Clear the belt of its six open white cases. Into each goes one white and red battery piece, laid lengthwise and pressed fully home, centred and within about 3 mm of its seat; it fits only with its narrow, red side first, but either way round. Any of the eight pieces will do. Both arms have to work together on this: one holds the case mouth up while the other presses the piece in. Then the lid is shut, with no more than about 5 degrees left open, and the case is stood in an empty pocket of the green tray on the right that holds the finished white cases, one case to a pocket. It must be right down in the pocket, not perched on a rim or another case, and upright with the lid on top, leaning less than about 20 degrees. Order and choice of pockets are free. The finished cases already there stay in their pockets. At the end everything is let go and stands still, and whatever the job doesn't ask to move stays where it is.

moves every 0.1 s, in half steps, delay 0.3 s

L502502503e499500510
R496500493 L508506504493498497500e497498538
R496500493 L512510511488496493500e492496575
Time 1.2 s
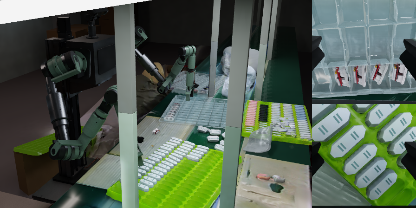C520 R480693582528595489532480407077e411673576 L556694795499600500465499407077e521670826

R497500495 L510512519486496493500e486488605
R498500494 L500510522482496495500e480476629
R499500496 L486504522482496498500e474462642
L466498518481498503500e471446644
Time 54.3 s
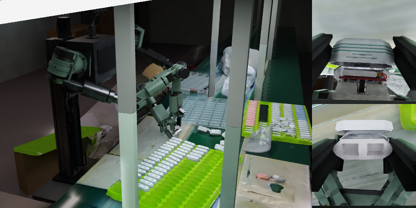C520 R526700691501600501441501419054e468647652 L526711690555569453562503578061e538632776

R499508498500500500514e505498489
R500502500500500500514e506496491
R502500499500498500512
R500500500500500500505
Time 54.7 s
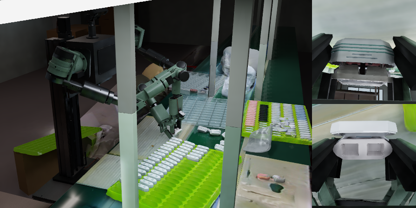C520 R526703691501600500441501420055e467648651 L526711690555569453562503578061e538632776

hold
hold
hold
hold
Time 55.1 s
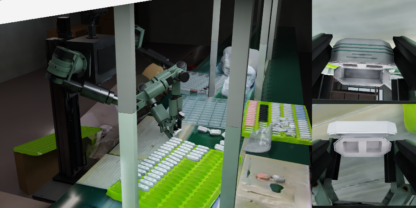C520 R526704691501600500441500419065e467648650 L526711690555569453562503578061e538632776

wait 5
R500500500500500500460
R500500500498498501460
R500496500498498501467
R501492502500500500486
hold
hold
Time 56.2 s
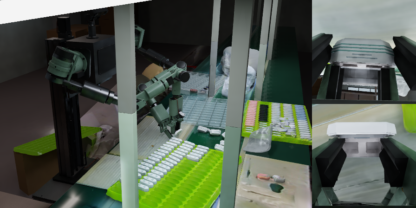C520 R526703691500600500441500419020e467648650 L526711690555569453562503578061e538632776

R500508500
R500514500
R497506499e502502489
R497498499e507498488
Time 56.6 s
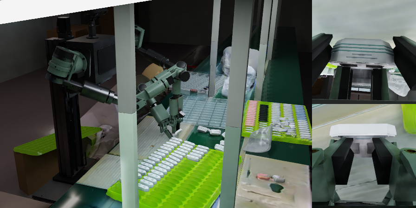C520 R526703691501600500441500419021e468648650 L526711690555569453562503578061e538632776

R500482500
R500468500
R508466494
R517470489
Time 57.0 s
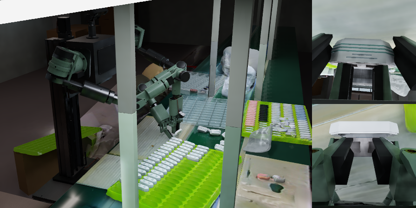C520 R526703691500600500441500419021e468647649 L526711690555569453562503578061e538632776

R531484477
R542498470
R534512475
R521522484
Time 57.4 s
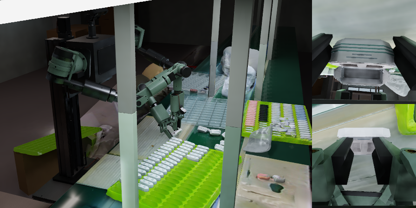C520 R528697689500600500441500419021e471644648 L526711690555569453562503578061e538632776

R498516501
R482506512
R474500519
R471498522
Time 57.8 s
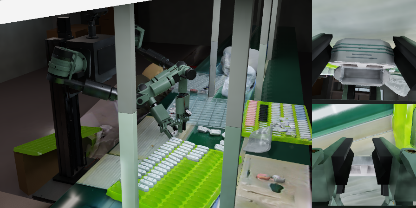C520 R534699685501600500441500419021e473642647 L526711690555569453562503578061e538632776

R471502522
R473508520
R483512511
R493514504
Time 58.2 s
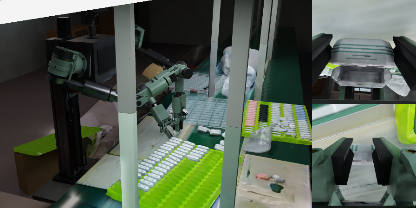C520 R528699689501600500441501419021e471645648 L526711690555569453563503578062e538632776

R498504501
R500494500
R500482500
R500468500
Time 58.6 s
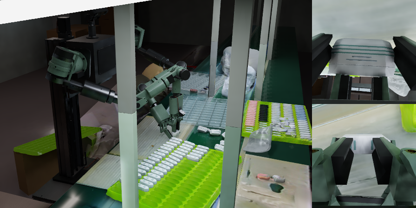C520 R526701691500600500441500419021e469646649 L526711690555569453562503578062e538632776

R500480500
R500496500
hold
hold
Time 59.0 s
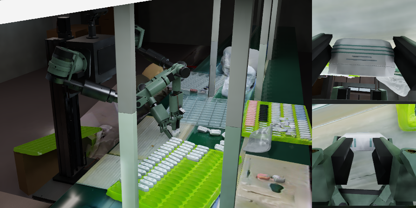C520 R526698691501600500441500419021e470645649 L526711690555569453562503578062e538632776

hold
L498502501499498503514
L498502501499498503514
L498502501500500500511
hold
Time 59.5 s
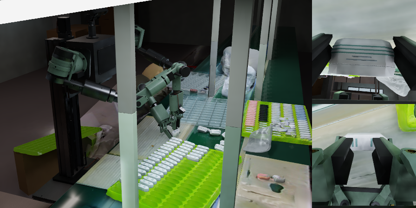C520 R526697691501600500441500419021e470645649 L526711690555569453562503578063e538632776

hold
hold
hold
hold
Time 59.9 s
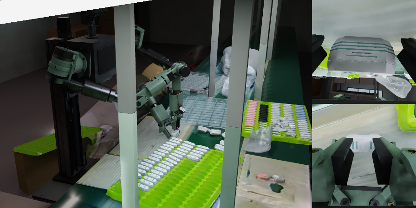C520 R526697691501600500441500419021e470645649 L526712691555570454562504579074e538631776

hold
L493492504
L489484509
R500496500500500500518 L478468524501498504500
R500492500500500500518 L468454538502496506500
R500486500500500500513 L484454570504478524500
R500482500 L501456600507460543500e534500573
R501486502500478500500 L521468623513444556500e541502598
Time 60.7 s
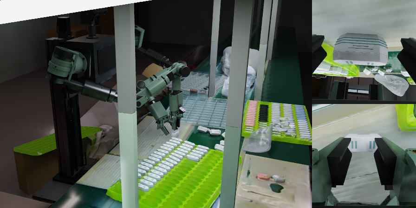C520 R526697691500600500441500419036e470645649 L521705696554571455560504580074e540631779

R501492502500458500500 L532480639518432563500
R502498499502430499500 L533480637520424556500
R502504499502404499500 L531478630520420549500
R499506498499402498500 L520486599511412531495
